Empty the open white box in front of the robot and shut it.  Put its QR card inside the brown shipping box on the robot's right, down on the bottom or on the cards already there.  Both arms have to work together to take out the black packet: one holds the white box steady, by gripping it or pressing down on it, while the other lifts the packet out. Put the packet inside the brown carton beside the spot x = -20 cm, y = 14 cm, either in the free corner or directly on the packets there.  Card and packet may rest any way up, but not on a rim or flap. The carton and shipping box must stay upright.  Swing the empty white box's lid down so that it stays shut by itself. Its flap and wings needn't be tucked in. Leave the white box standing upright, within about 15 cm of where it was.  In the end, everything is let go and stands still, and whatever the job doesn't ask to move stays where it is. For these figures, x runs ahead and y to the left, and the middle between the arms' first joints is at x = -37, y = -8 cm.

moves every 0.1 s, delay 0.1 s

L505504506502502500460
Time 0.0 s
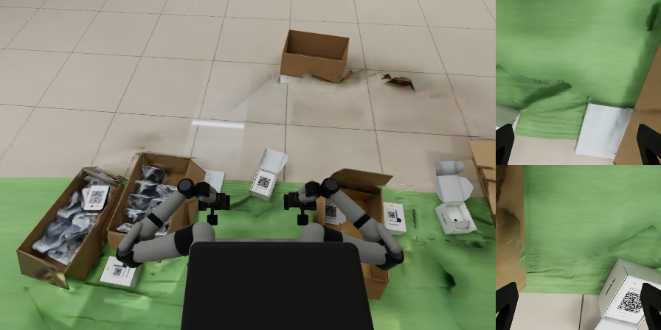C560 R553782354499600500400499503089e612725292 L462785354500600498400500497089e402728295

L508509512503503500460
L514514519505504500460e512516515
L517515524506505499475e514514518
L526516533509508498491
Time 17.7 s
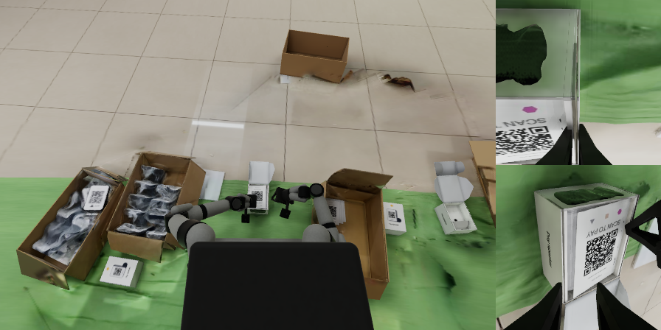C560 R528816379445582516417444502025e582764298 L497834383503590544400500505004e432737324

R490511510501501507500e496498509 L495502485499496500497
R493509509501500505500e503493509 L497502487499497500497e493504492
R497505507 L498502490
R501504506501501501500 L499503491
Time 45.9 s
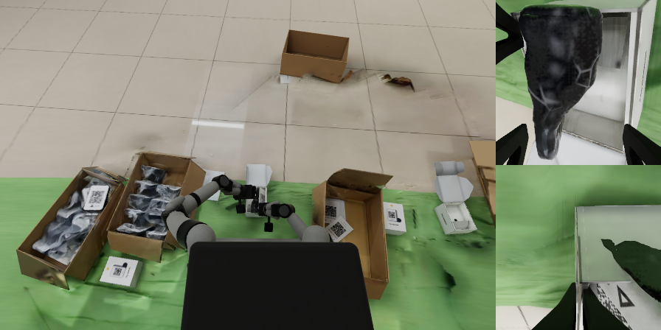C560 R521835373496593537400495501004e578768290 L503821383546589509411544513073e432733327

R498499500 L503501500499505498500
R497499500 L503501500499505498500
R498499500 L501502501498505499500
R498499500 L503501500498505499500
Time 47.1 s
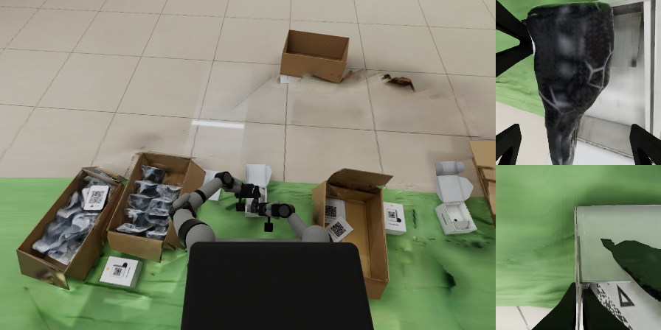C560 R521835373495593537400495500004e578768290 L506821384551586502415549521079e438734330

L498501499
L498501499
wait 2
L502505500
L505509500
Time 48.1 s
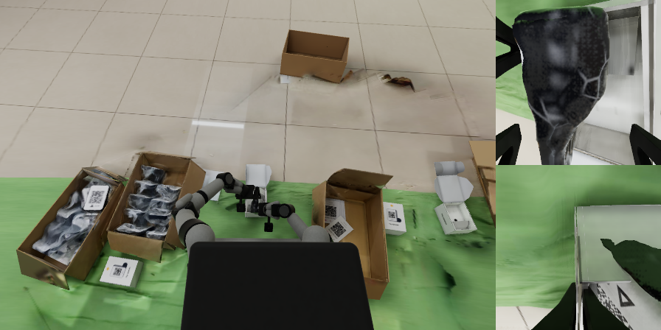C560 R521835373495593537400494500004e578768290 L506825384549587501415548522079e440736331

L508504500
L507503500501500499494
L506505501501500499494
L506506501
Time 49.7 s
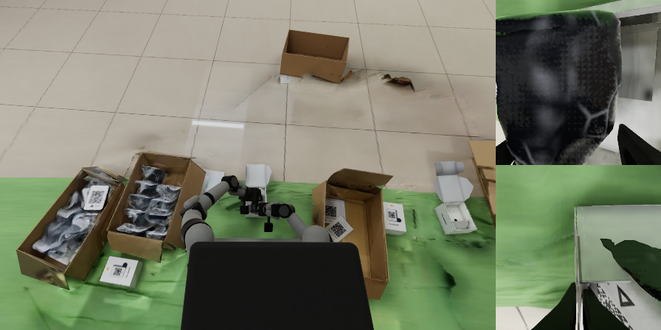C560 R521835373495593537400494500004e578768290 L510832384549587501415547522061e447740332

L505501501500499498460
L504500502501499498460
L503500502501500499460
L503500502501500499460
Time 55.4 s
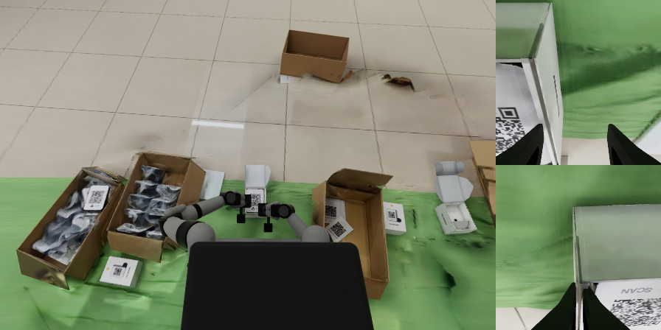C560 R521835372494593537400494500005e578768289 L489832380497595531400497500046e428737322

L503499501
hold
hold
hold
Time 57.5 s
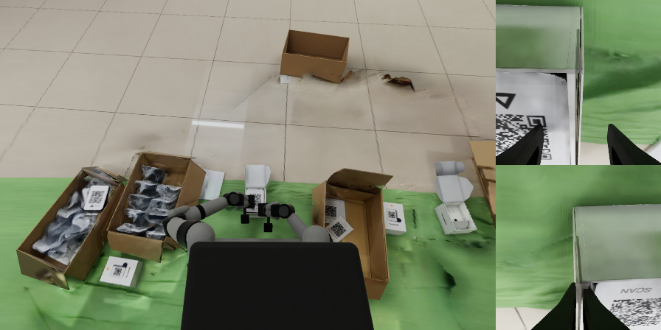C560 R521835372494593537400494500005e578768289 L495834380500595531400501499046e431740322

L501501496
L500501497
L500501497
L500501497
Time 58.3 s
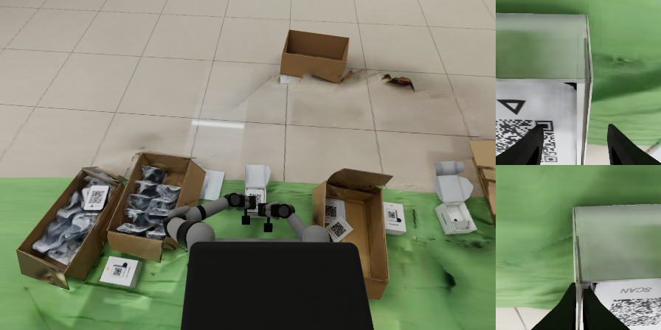C560 R521835372494593537400494500005e578768289 L496834379500595531400500499046e431740322

hold
L498501500500500497505
L497502501500500493505
L497502502500500490500
L494502503501500491500
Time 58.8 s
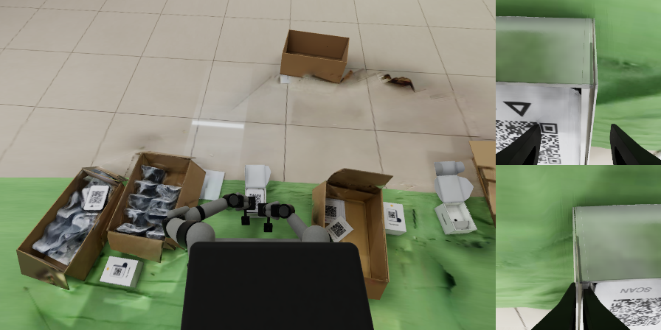C560 R521835372494593537400494500005e578768289 L496835378506595530400506500050e430740321

L495503503501500495500
L496504502
L498504502
L500500500500500500500
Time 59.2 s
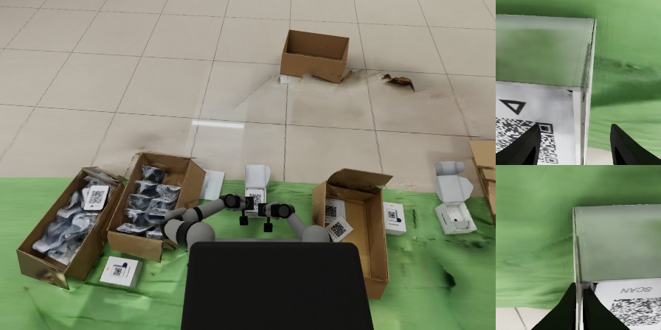C560 R521835372494593537400494500005e578768289 L496835378512594531401512501050e428740320

L500500500
hold
L498500501
L499501501500499500500
L500502500501498500500
L503501498
L503501498
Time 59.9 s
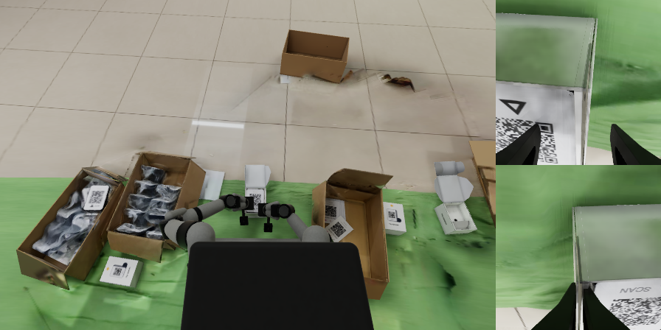C560 R521835372494593537400494500005e578768289 L496835379511594531401512500050e428740320

L503502497
L505502497
L506502496
L507501495
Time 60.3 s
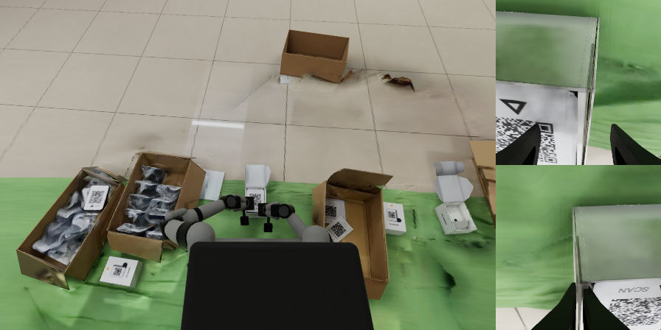C560 R521835372494593537400494500005e578768289 L496835379510594532401511499050e428741320

L507501494
L509502493
L508502494
L507502494
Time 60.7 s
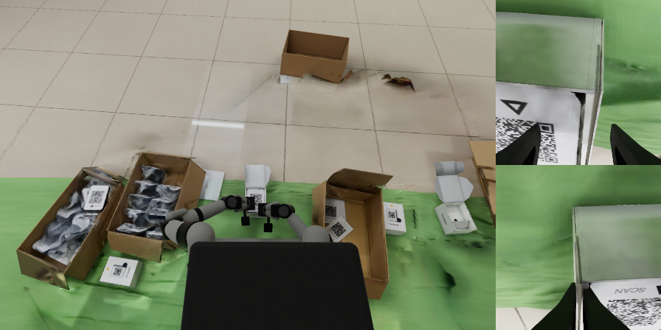C560 R521835372494593537400494500005e578768289 L497835378510594532401511499050e429741320

L506502494
L505502494
L504502495
L504502495
L504502496
L503502496
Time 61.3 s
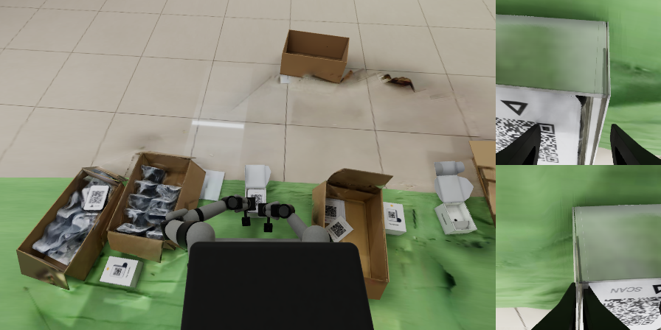C560 R521835372494593537400494500005e578768289 L498835378510594532401511499050e429741320

L502502497
L501502497
L501502497
L501501498
L501501498
L497497501
L493494504
L489494508499500500506
L483494512499500500506
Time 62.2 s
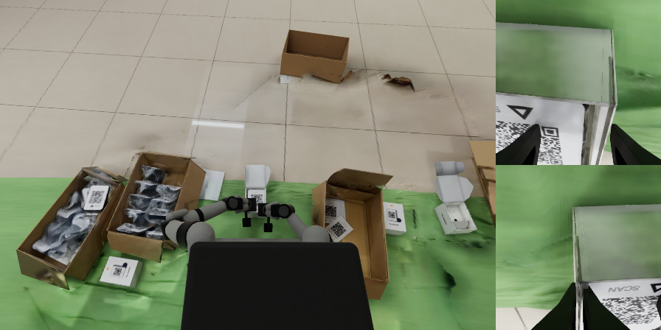C560 R521835372494593537400494500005e578768289 L499835376511594531401512500051e429741319

L485494514
L482494517
L482495515500499500500
L484495514
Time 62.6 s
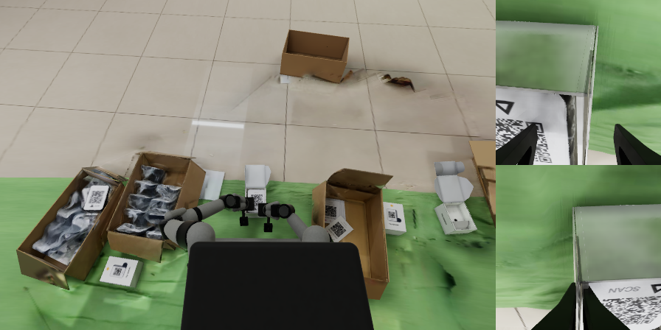C560 R521835372494593537400494500005e578768289 L495835377512595529401512501055e428740320

L483495516
L484495515500499500500
L484495514
L487497514499499499500
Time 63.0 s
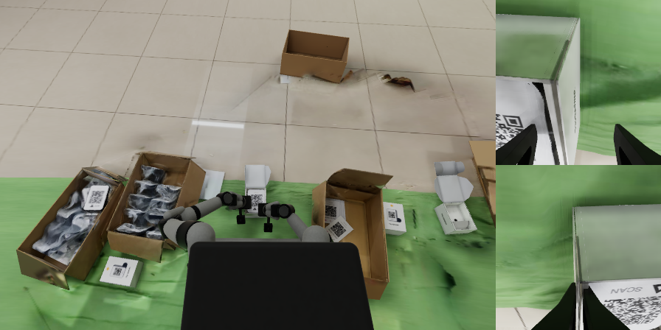C560 R521835372494593537400494500005e578768289 L492836379512595527401512501055e428739320

L492501513496500497500
L493503514495500497500
L500499514496500496500
L499496512
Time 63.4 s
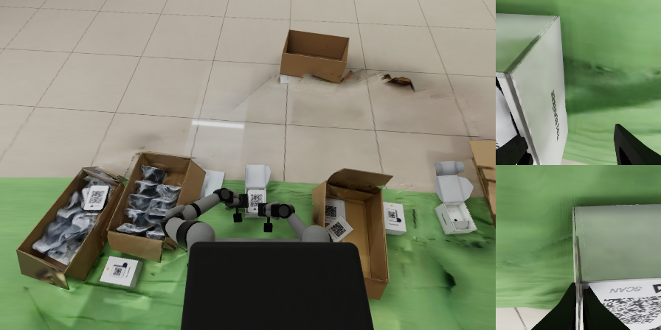C560 R520835372494593537400494500005e578768289 L489839381515597520401515500055e430739322

L499497512499499498505
L498499512498500497505
L498498513498500497500
L499498510
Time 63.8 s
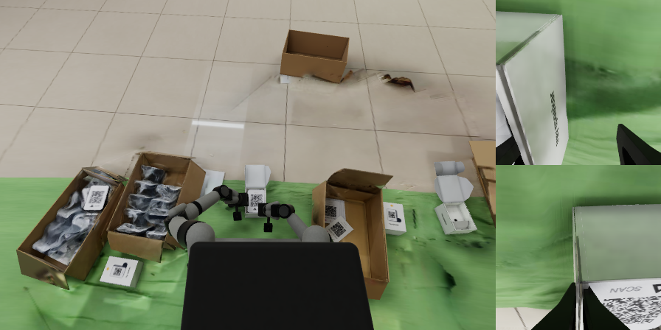C560 R521835372494593537400494500005e578768289 L489840382518597516402518500059e432740324

L499498510
L499498509
L498498509
L499499508
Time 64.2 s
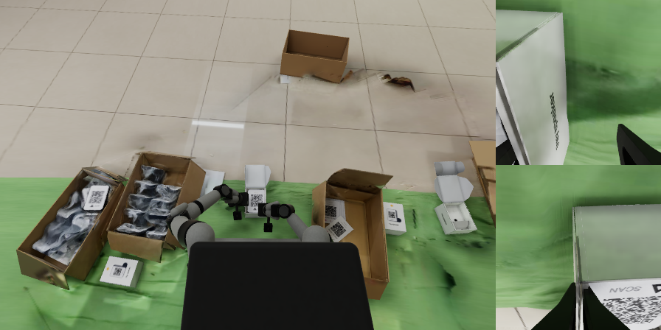C560 R521835372494593537400494500005e578768289 L489841383518597515402518500059e434741325

L499499508
L499499508500499499500
L499499508
L499499508
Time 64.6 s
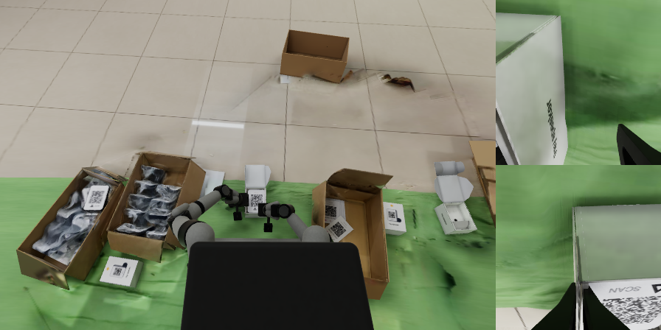C560 R521835372494593537400494500005e578768289 L489843383518597514402518500059e435742325

L500500507
L500500507
L500499507
L500497507
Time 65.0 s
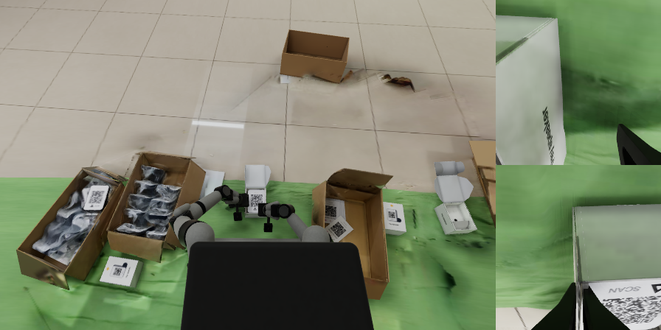C560 R521835372494593537400494500005e578768289 L489845382518597514402518500059e437743325

L500495507
L500495508
L500495508
L500495507
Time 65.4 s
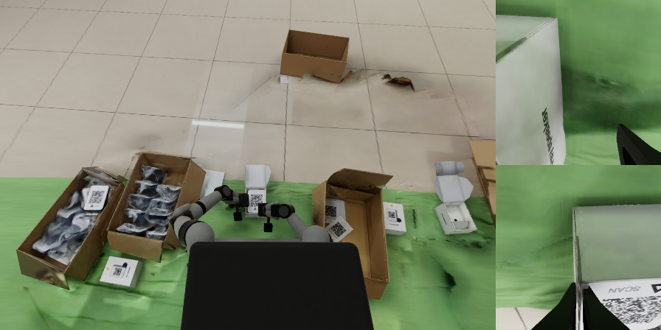C560 R521835372494593537400494500005e578768289 L489845383518597514402519500059e437743325

L500497504
L500498503
L500498503
L500498502
L500499502
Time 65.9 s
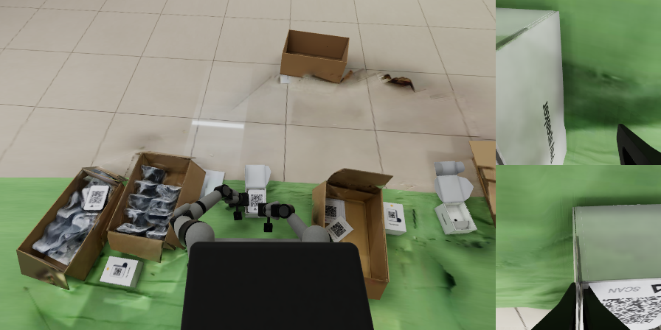C560 R521835372494593537400494500005e578768289 L489845384519597515402519499059e437743325

hold
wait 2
R498500501 L505500497
R497500500 L511500495499501500500
R497500501 L513499493
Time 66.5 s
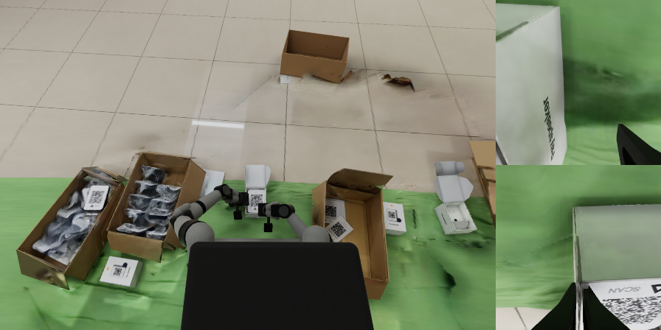C560 R521835372494593537400494500005e578768289 L489844384519597515402519499059e437743325

R496501500 L517498492
R495501500 L517494492
R495501499 L517491491
R495501499 L517488491499501496500
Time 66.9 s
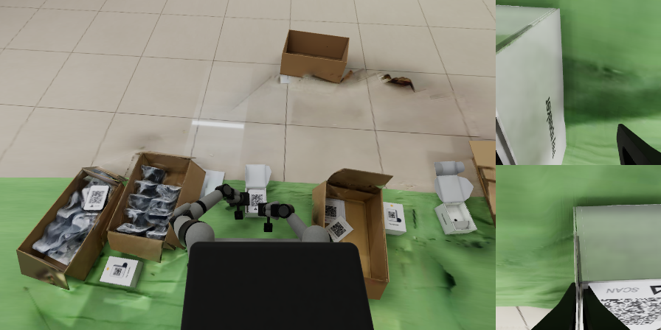C560 R521835373496593537400495501005e578769290 L490843384515598515401516499059e436742325

R495501499 L518486492499501495500
R494501498 L518485494499501493500
R494501498 L517486493499501492500
R493501498 L516486493500501491500
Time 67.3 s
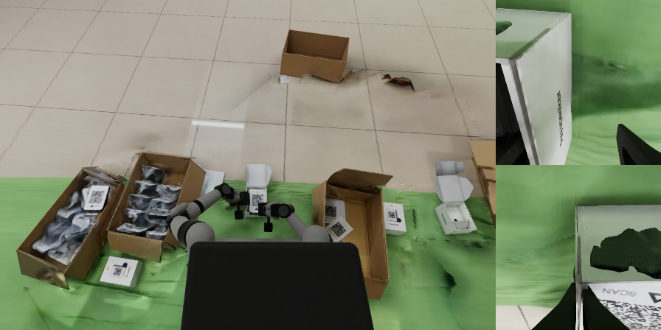C560 R521835373496593537400496501004e578768290 L491839383518597515402518499059e433740324

R494501498 L516486493499501491500
R494501498 L515487494499501491500
R494501498 L516487494499501491500
R495501498 L517488495499501490500
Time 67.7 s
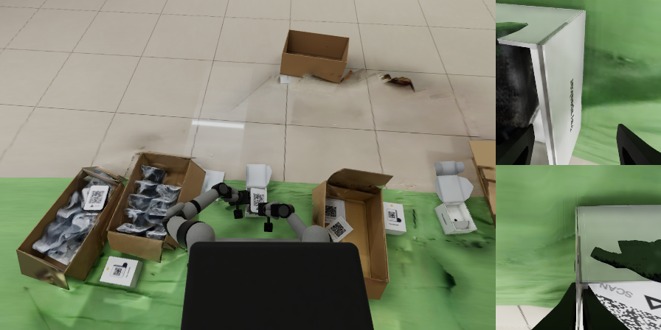C560 R521835373496593537400496501004e578768290 L492835383525596516403525499059e431739323

R496501498 L517489495499501490500
R496501498 L518491494499503490500
R496501498 L518493494499505491500
R497501498 L517496494499506494500
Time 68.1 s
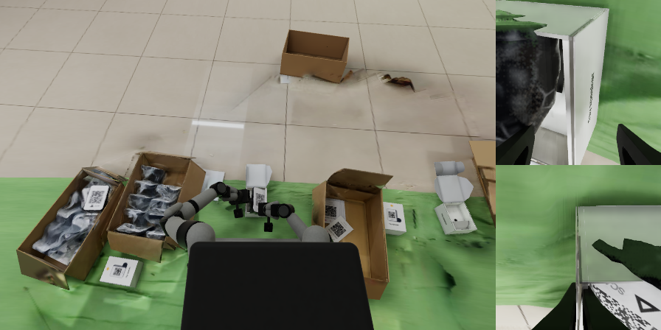C560 R521835373496593537400496501004e578768290 L494831383535593515406535501059e429738323

R497501498 L517498494498506495500
R498501498 L518497495499506495500
R498501498 L518497495499506495500
R498500499 L517495495499504496500
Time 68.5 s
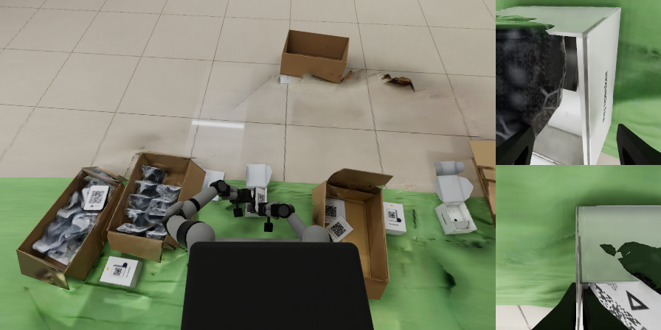C560 R521835373496593537400496501004e578768290 L497830383540591512408539508059e431738324

R498500499 L515494495499502497500
R498500499 L513494495
R498500499 L511494495
R498500499 L507494495
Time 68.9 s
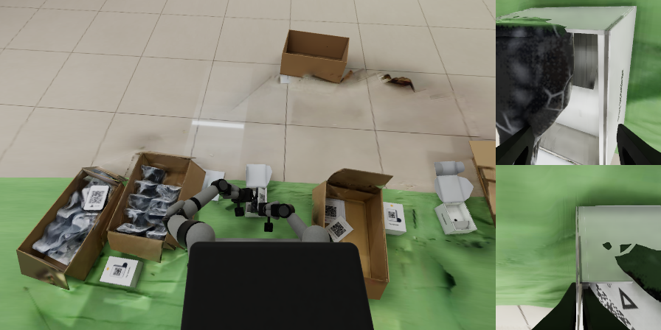C560 R521835373496593537400496501004e578768290 L500828382543590511410542509059e431738325

R498500499 L503493495
R497500499 L498495496
R497500499 L494499496
R498500499 L493501496
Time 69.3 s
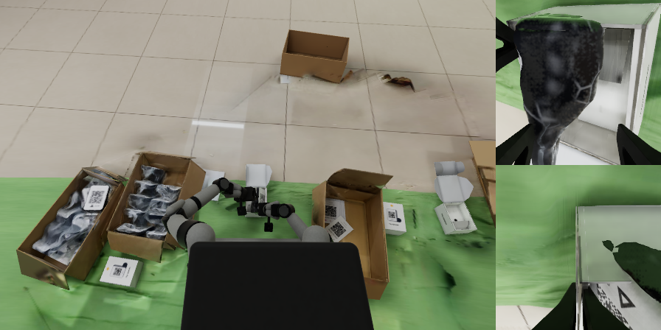C560 R521835373496593537400495500004e578768290 L503824382545589511411544510059e431737325

R498500499 L495500496499501502500
R498500499 L497498497
R498500499 L497498497499502501500
L496499497
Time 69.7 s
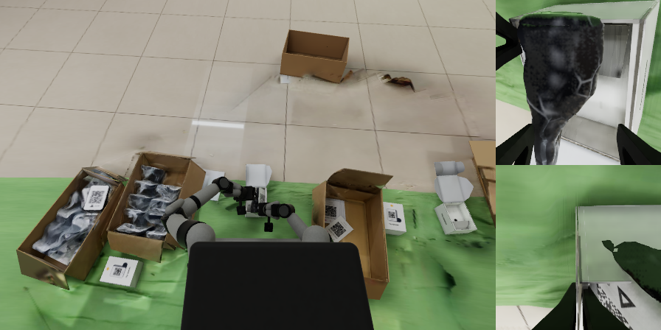C560 R521835373496593537400495500004e578768290 L503822382545589510411544511059e431736325

L497501499499502500520
L500501500499504499520
L500503501499504499511
L502500503499504498500
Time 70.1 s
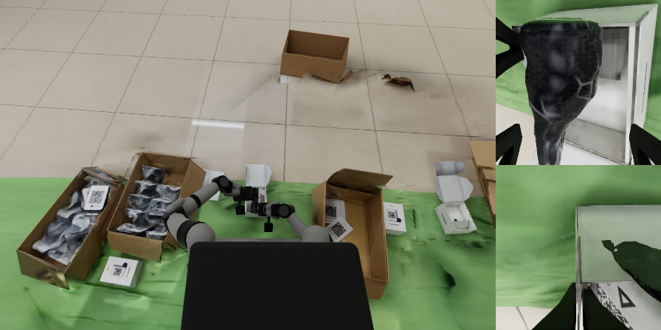C560 R521835373495593537400494500004e578768290 L503822382546588507412545514078e432736326

L502500503499504499500
L501501503500504499500e507505502
L502501503500504498500e507505502
L501503501499503499500
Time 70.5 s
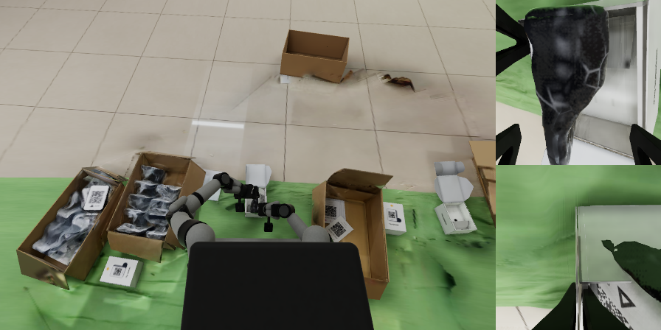C560 R521835373495593537400494500004e578768290 L504821384549587504414548520079e435736328

L500505497
L500502498
L498502498
L497503498
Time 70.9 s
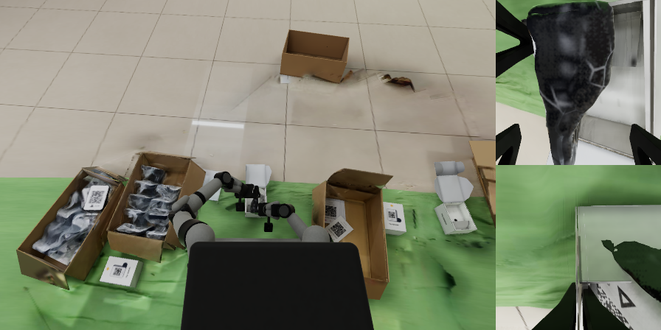C560 R521835373495593537400494500004e578768290 L505821384550586502415549522079e437737329

L496503498
L496503498
L497503498
L498502499
L498501499
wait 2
L502505498495501501500
L505510497491502502500
L510506500493502501500
L516500501495502499493
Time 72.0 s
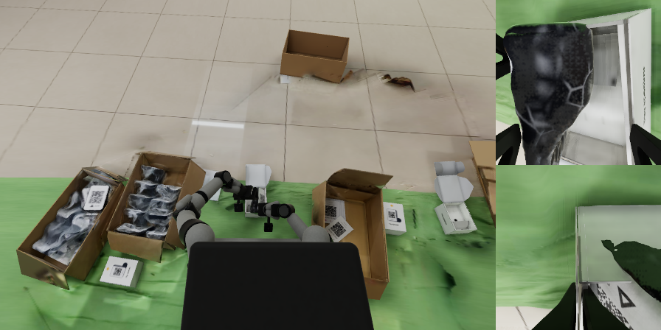C560 R521835373495593537400494500004e578768290 L503826382547588494414547518079e442738331

L512502502495502499493
L509506500495502500500
L510503499497501500500
L512501500
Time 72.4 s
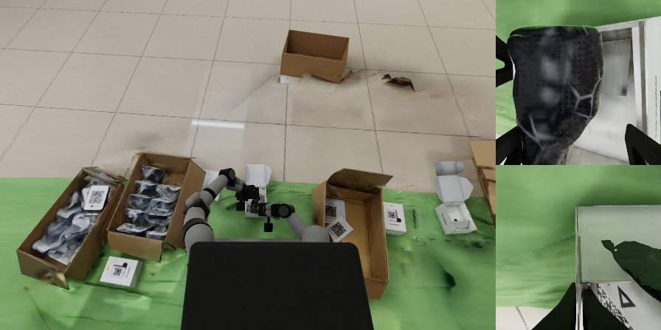C560 R521835373495593537400495500004e578768290 L506828382546588487414547517071e450738334

L507503501
L505505500
L506505500
L507505500
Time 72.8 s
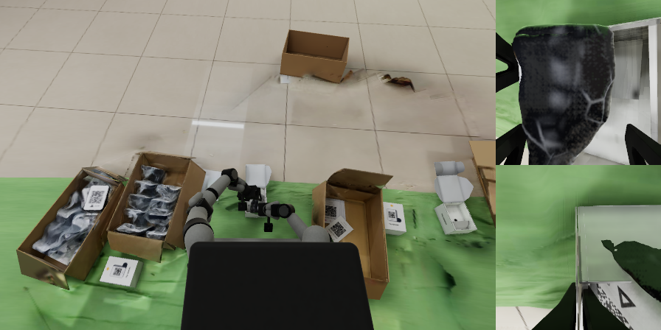C560 R521835373495593537400495500004e578768290 L508829382545588486413547517071e453739335

L507504500
L507503501
L506502502
L506502503501499499492
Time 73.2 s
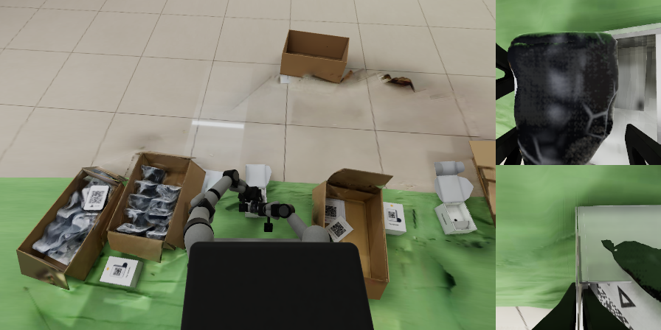C560 R521835373495593537400495500004e578768290 L509831381545588485414547517071e455740335

L506503503501499499492
L506504502
L507504501
L507504501
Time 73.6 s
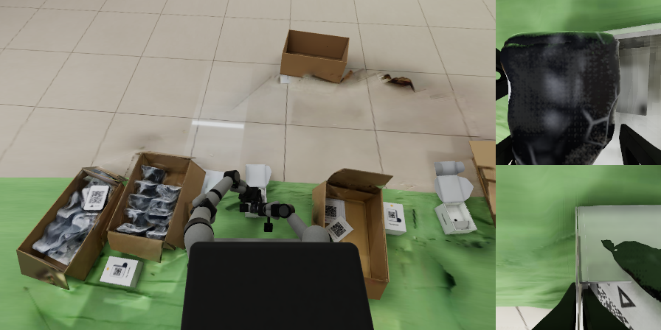C560 R521835373495593537400495500004e578768290 L509833381545588485413547517063e456740335

L507503502
L507503502
L506502502
L505500502500500498460
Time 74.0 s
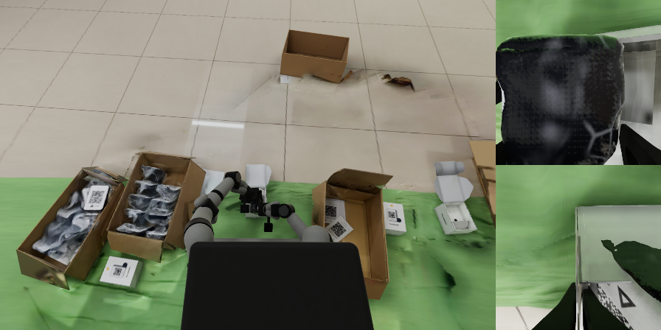C560 R521835373495593537400495500004e578768290 L510834380545588485413547517063e458741335

L504500503501500498460
L504499502501500499460e499504498
L504499501501499500460e498505498
L503500501501499500460
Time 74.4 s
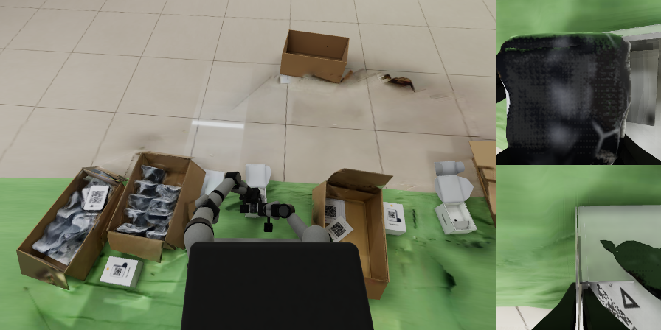C560 R521835373495593537400495500004e578768290 L511834381546588485414548517048e459741335

L502499502501500499460
L502500502
L503499502
L503499501
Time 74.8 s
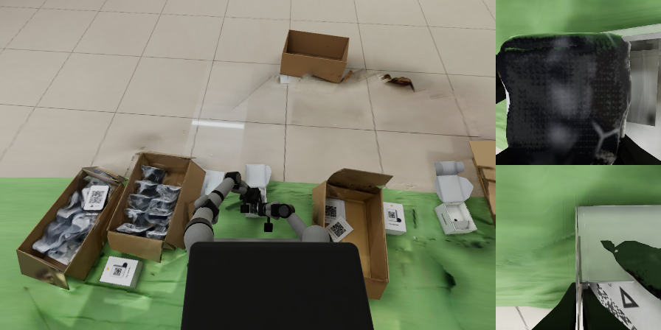C560 R521835373495593537400495500004e578768290 L511834381546588486414548517048e458742335

L503499501
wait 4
L499495501
L497491501
L495487500
L494485501
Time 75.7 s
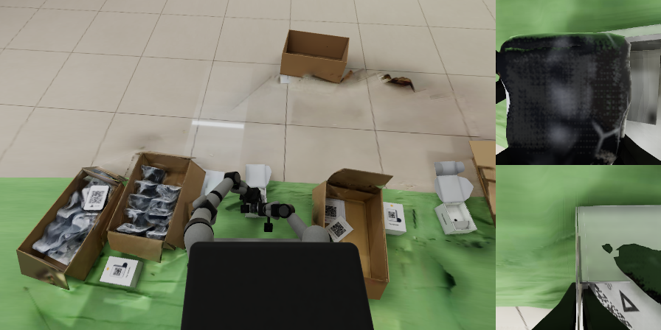C560 R521835373495593537400495500004e578768290 L511833381547587487414548516048e456742334

L492486501
L490487500
L490487498
L488488498
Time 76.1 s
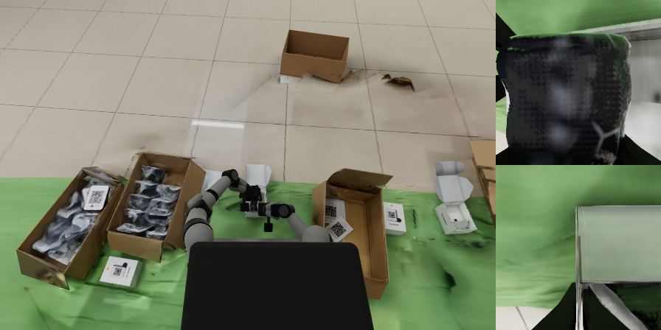C560 R521835373495593537400495500004e578768290 L511828381548587487415550516048e451740334

L490492499
L492496499
L494498498
L495499498
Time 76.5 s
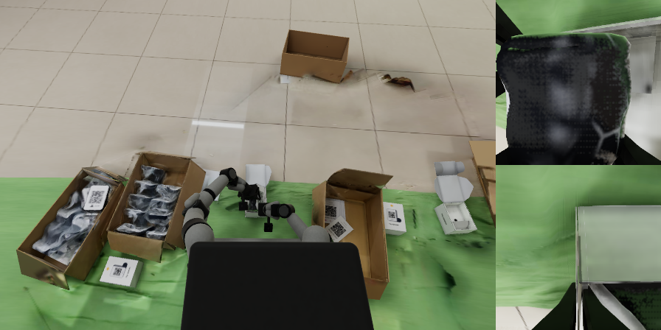C560 R521835373495593537400495500004e578768290 L509826382548587488415549516048e449739334

L495499498
L495499498
L496499499
L496499499
L498500499
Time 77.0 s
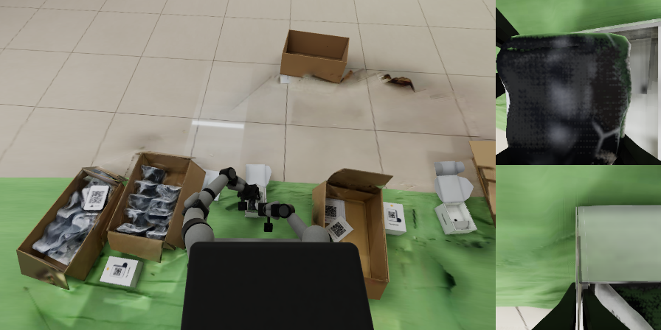C560 R521835373495593537400494500004e578768290 L508825381547587487414549517048e448739334

hold
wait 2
L498494500
L496488500
L492480501
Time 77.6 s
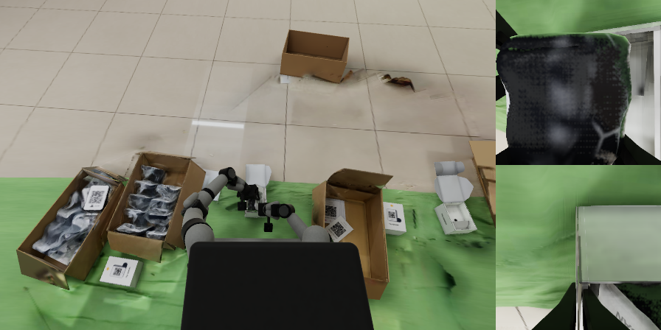C560 R521835373495593537400494500004e578768290 L508824381547587486414549517048e447738333

L489477502
L485471501
L481466501500498501490
L472464501501494500490
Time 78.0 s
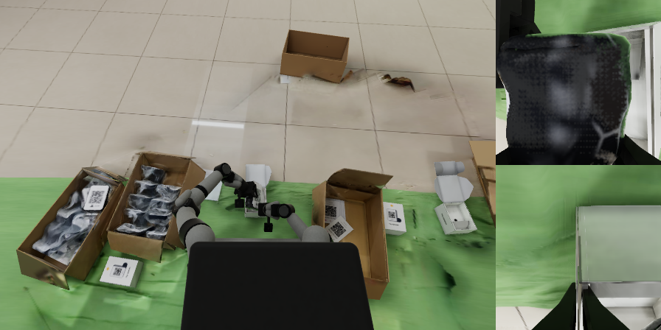C560 R521835373495593537400494500004e578768290 L504813380547587486415549516048e439732332

L464465502503490500490
L454473502503484501490
L449478500503481500490
L449480499503480500490e457476463
